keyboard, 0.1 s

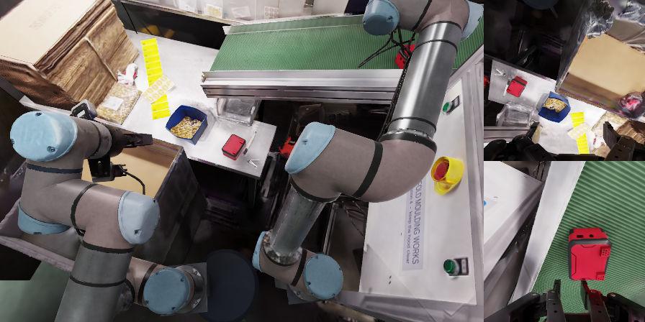R 552 500 647, 72 70 -3, -8 12 99, 31. L -316 573 341, -3 87 48, -100 1 -8, 88. Camera 998, -2 90 44, 100 2 0

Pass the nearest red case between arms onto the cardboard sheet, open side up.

R> x30
